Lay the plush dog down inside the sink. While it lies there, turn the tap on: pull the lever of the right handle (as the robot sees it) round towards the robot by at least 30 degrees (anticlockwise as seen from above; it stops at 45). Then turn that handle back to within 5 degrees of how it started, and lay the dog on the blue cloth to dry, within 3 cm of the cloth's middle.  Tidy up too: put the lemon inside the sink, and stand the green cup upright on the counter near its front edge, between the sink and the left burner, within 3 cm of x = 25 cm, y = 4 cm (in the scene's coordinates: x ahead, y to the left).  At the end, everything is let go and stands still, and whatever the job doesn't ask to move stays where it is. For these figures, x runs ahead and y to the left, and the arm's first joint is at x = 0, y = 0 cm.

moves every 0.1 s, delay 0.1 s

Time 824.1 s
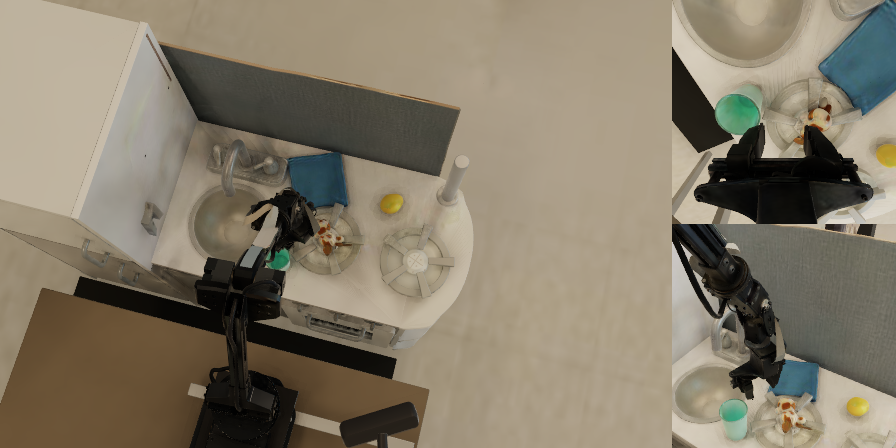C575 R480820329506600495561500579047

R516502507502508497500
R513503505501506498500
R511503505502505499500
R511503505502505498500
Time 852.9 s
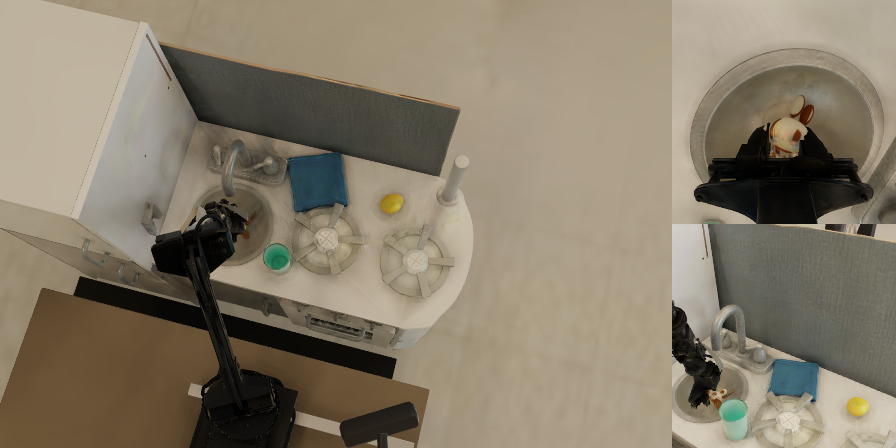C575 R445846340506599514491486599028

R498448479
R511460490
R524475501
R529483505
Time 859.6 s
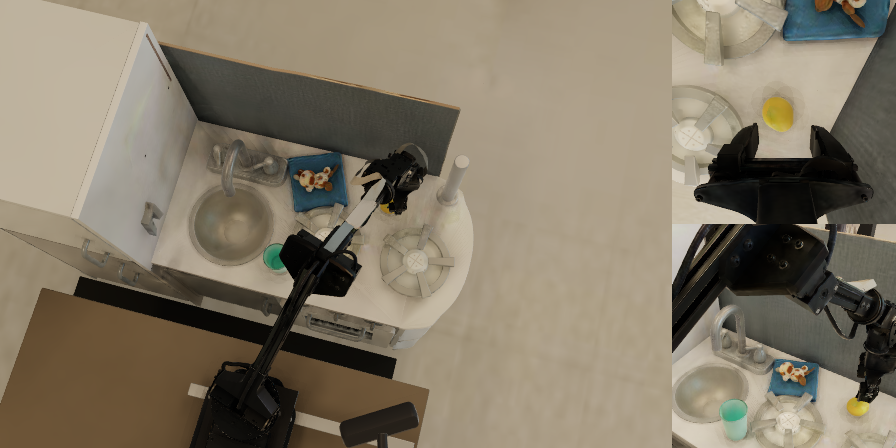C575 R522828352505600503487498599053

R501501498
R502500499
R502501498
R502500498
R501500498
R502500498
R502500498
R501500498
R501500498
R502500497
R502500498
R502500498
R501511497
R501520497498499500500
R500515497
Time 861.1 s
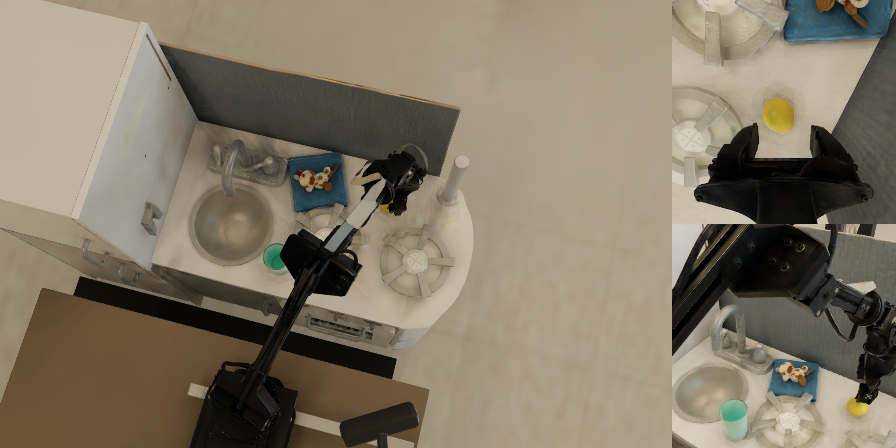C575 R521830351504600501487499599053

R501514497
R503512499
R502514499
R502510499
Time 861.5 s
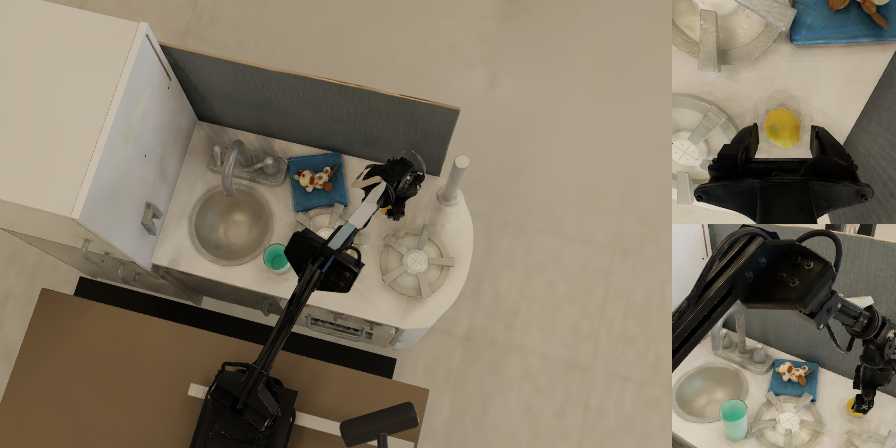C575 R521836350503600500487501599053

R502508499
R503507500
R502507499
R502508499
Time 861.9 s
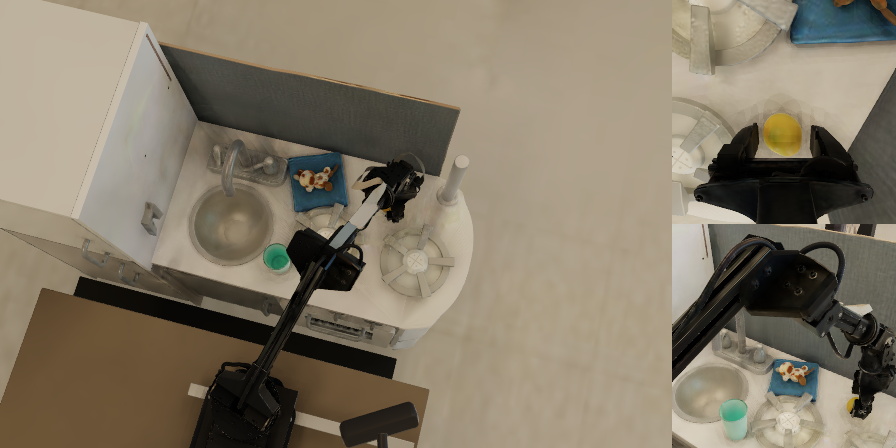C575 R521839350503600500487501599053

R503508500
R503506500
R501503499499499500460
R502501499500500499460
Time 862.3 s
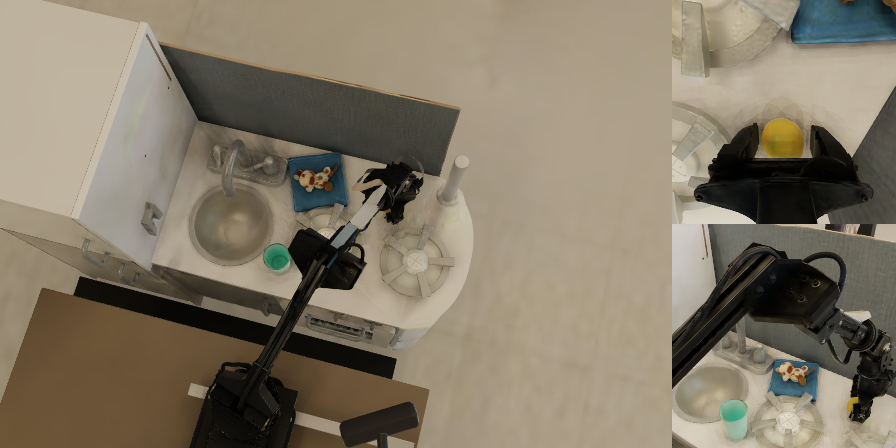C575 R521841351503600499487501599046

R503500499500500499461
R502501499499500500471
R502500499500500500471
R502500499500500499471
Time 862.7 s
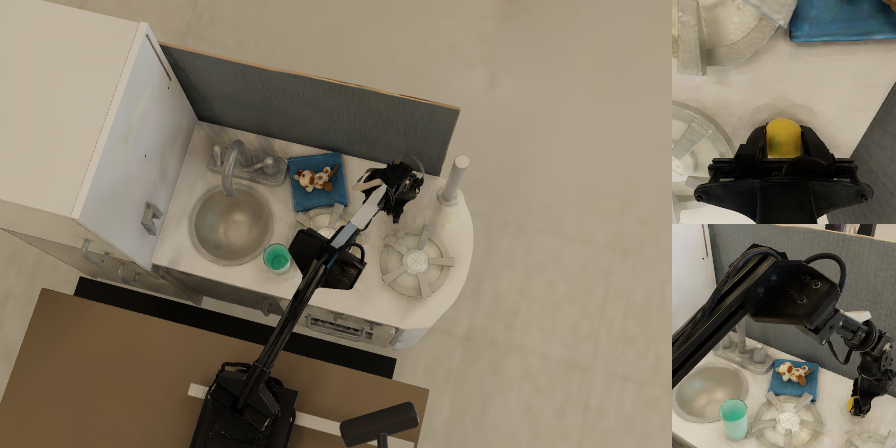C575 R521841351504600500487500599030

R502501498
R502500498
hold
R502500498
R502500498
R501500498
R502501498
R501501497
hold
R501500498
R502500498
R502500498
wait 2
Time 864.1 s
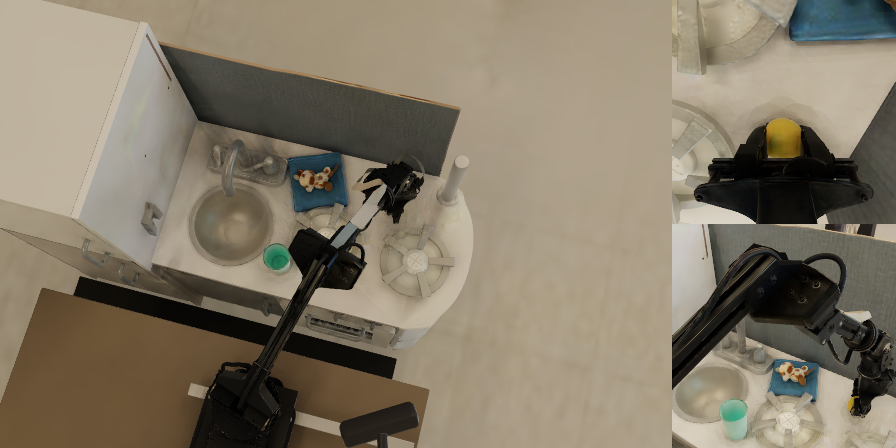C575 R521841351504600500487501599030

R501488500
R501478499
R499464499501498500490
R499452500502498499490
R485464497503498499490
R472479495504498499490
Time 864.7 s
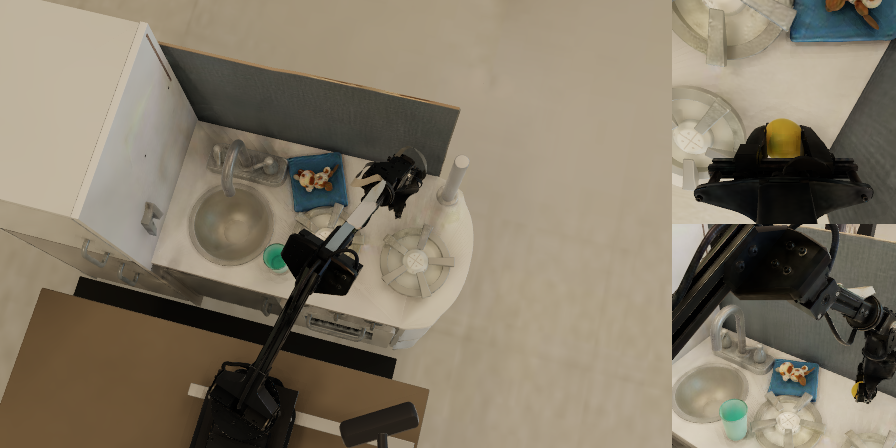C575 R521829350505600501485500599030

R465487493502497500490
R460491496502496500490
R458494497503496500490
R458497495503497500490
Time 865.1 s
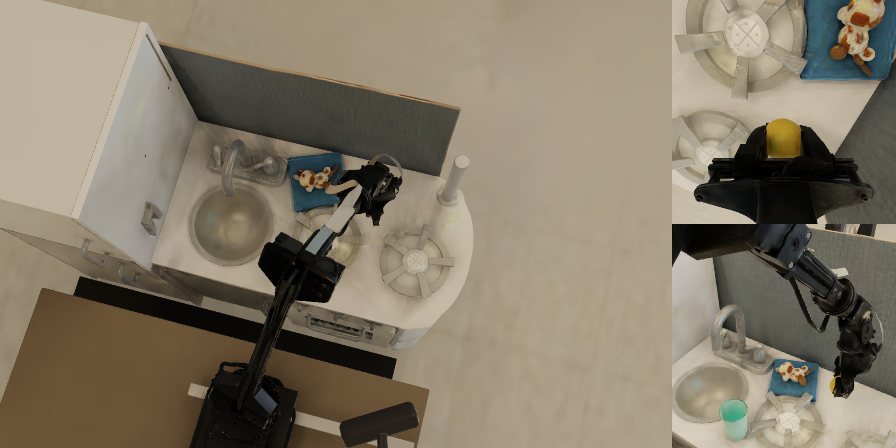C575 R509825346506600503482498598030

R473496498
R473496498502497500490
R467497496503498500490
R460497494502497500490
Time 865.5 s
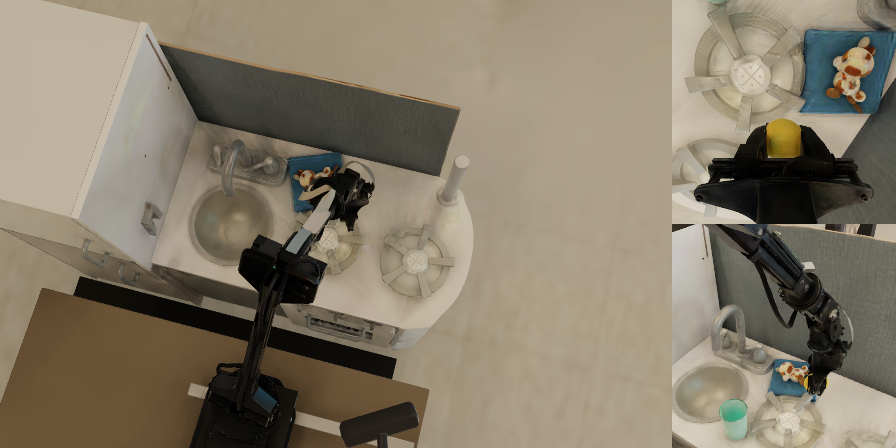C575 R498825344506600506480495598030

R471497498501497500490
R471497497502497500490
R467498495503498500490
R460497493502497500490
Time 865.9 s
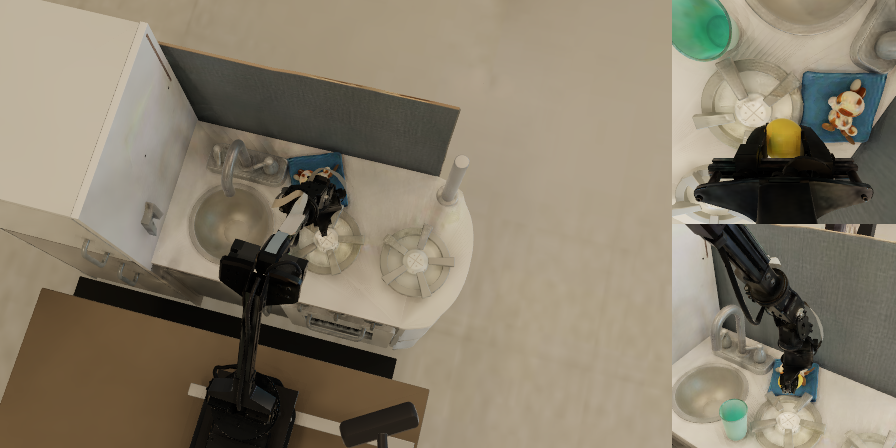C575 R487825342506599508478493597030

R471497497502496500490
R472497496502496500490
R466498494502497500490
R460498492502496500490
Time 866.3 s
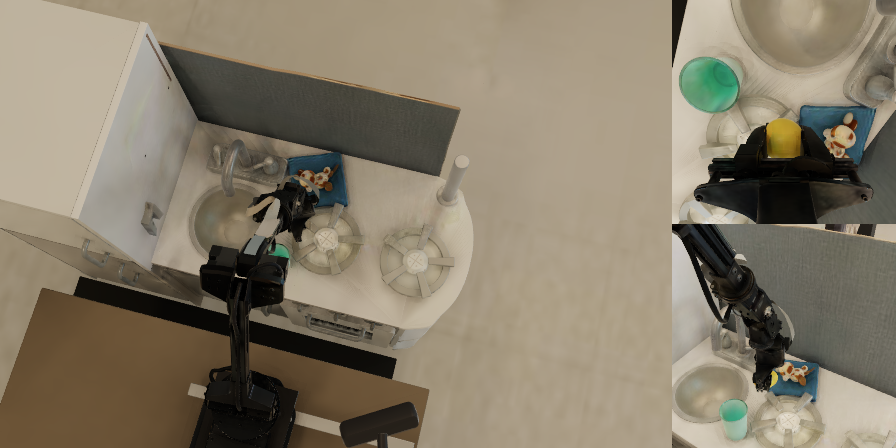C575 R476825340506599510477491597030

R471498496502496499490
R473498495502496499490
R467498492502497500490
R461498489502496500490
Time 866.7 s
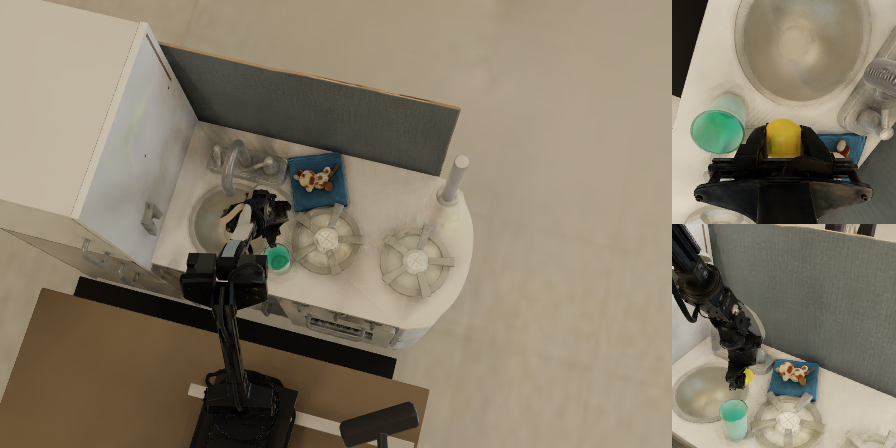C575 R465825337506599512476489596030

R472498493502495500490
R473503494502495500490
R468509494503497500490
R467511491501496499490
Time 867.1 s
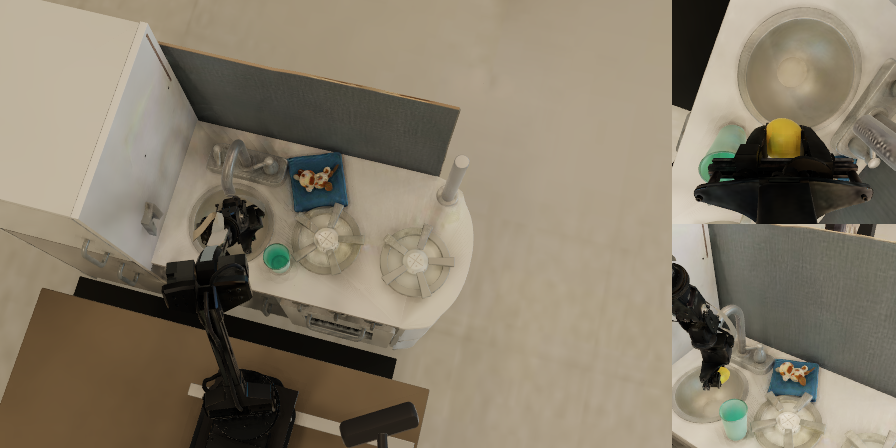C575 R454825336506598517474485595030

R478522496499496499490
R490533503499497500490
R497531504
R499530508
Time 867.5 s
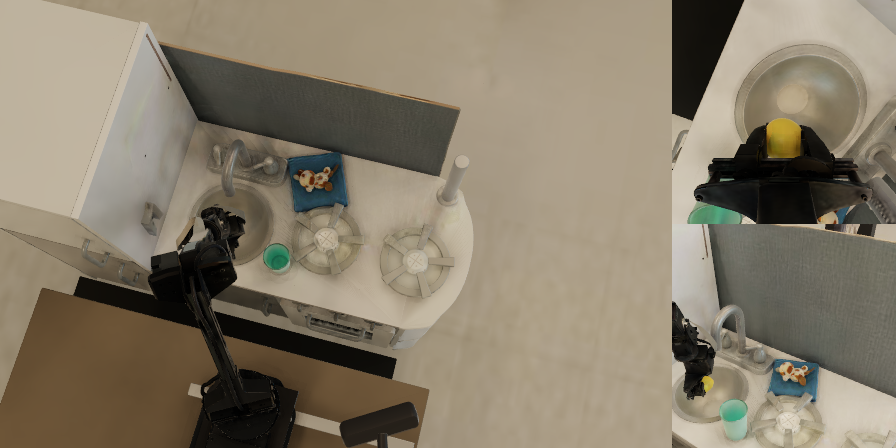C575 R446834335506598517469486594030

R501530510
R502529508
R502517504
R501513503
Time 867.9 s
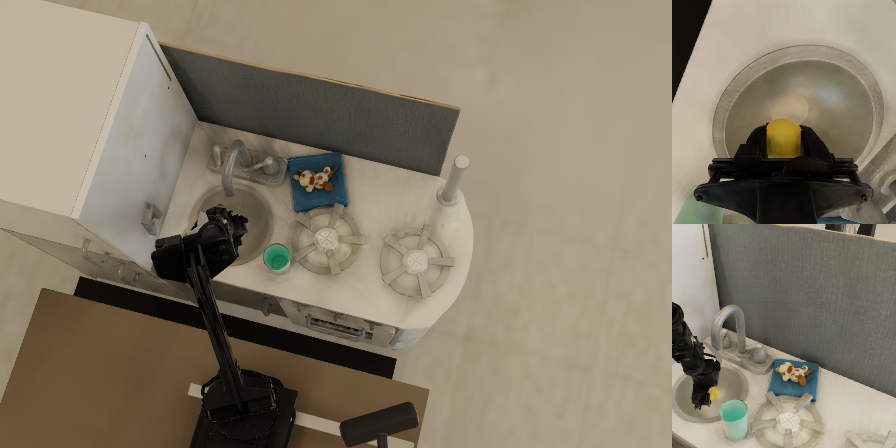C575 R446844338506598516468486594030

R500514505
R501515505
R501512503
R501509503
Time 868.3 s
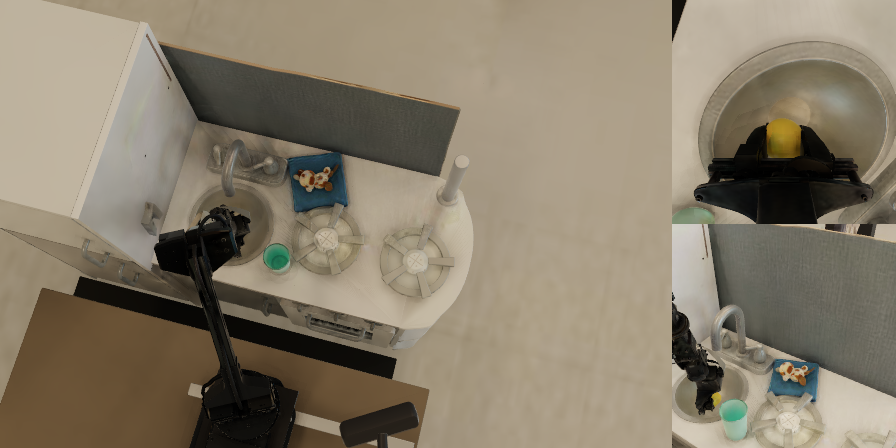C575 R447849339506598516468486594030

R500508503
R500508503
R500508502
R501508502
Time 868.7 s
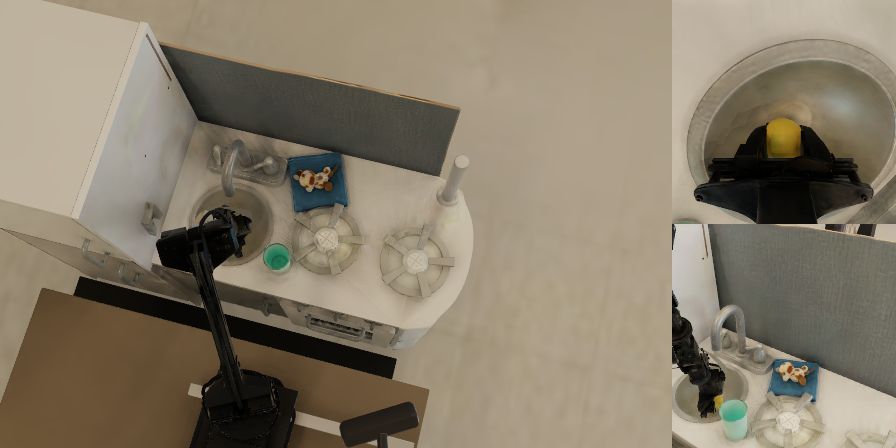C575 R447852340506598517468486594030

R500507503
R500504502501500500515
R500501502501500500515
R500501501500500500512
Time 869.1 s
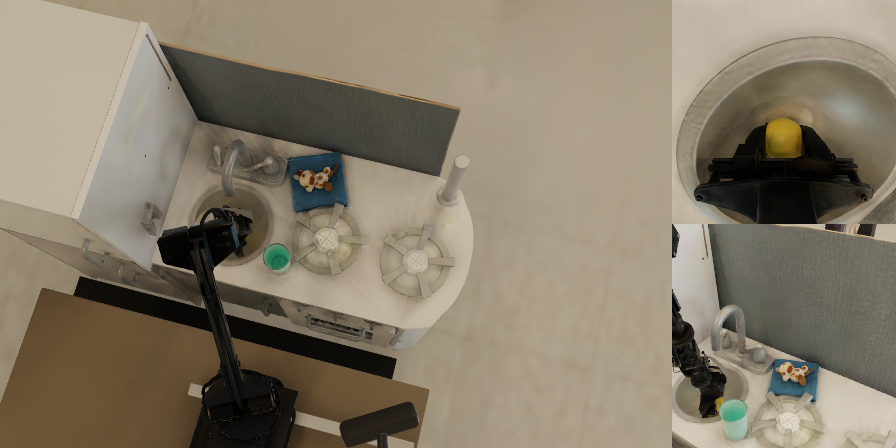C575 R447854340506598517468486594036

hold
hold
hold
hold
hold
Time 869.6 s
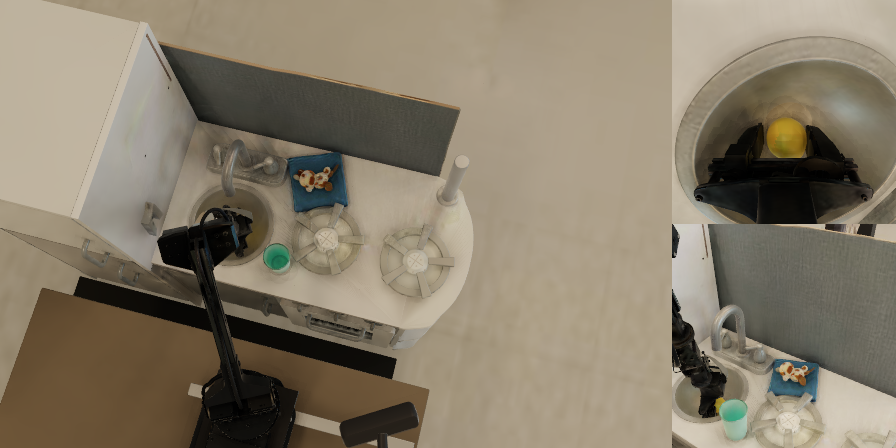C575 R447855341506598517468486594043

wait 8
R498491498
R497482496
R495471493
R494461491
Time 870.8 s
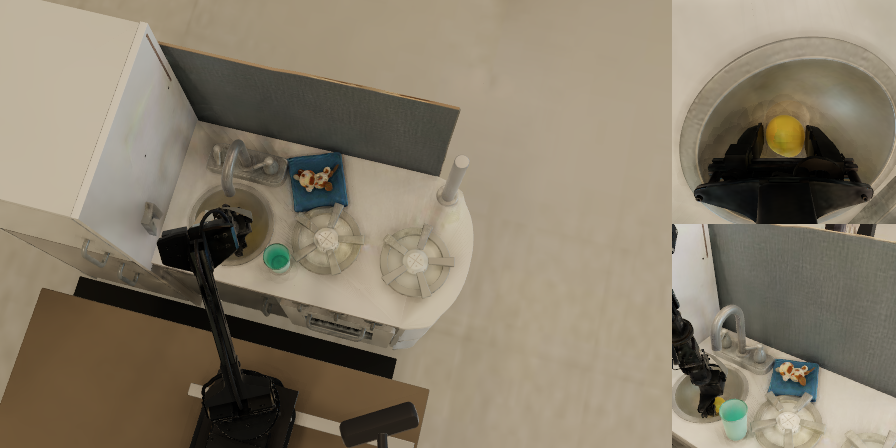C575 R447851340506598518470485594043

R494455486
R493451484
R496451484
R499452486
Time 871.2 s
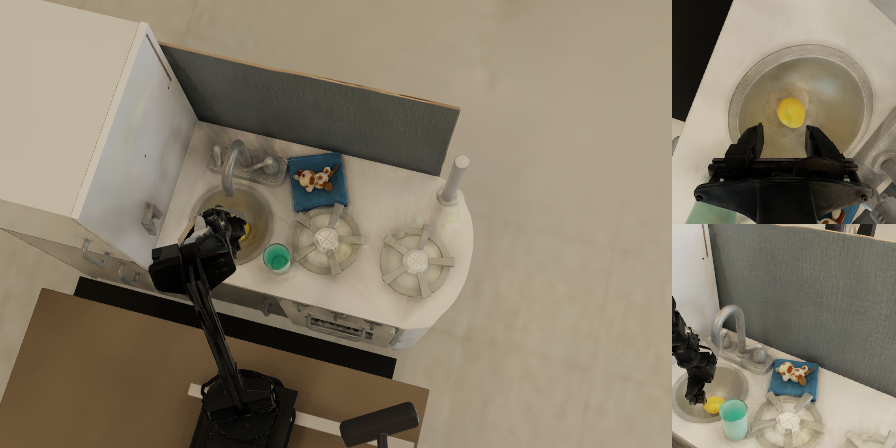C575 R446835335506598517471485594043

R503462490
R505471493
R504485495
R501494497
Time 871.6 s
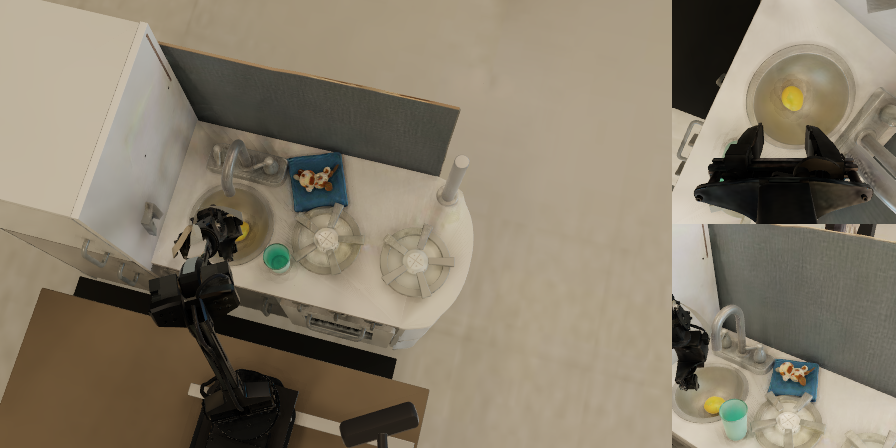C575 R447822332506598519468484594043

R501498496
R501498497
R501498497
R501498497
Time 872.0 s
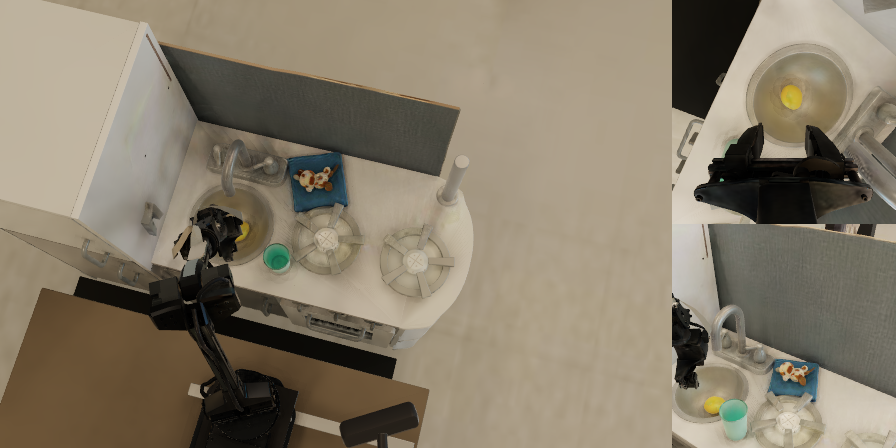C575 R447821332506598519468484593043

R501498497
R501498497
R500499497
R501498497
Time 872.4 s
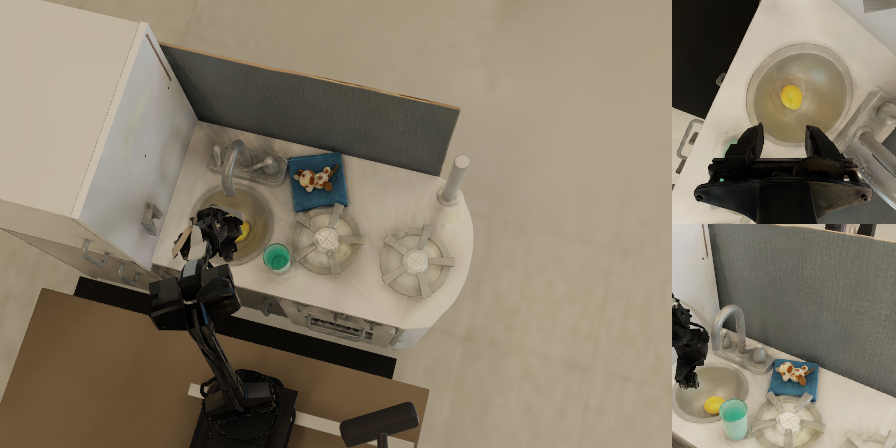C575 R447821332506598519468484593043

R501498497
R501498497
R500498497
R501498497
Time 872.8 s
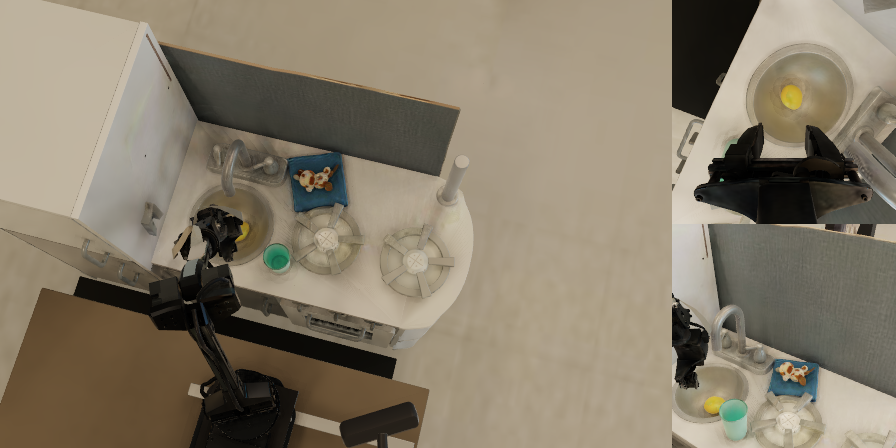C575 R447821332506598519468484593043

R500498497
R501498497
R501498497
R500498497
R501498498
R501498497
R500498497
R500498497
R501498498
done
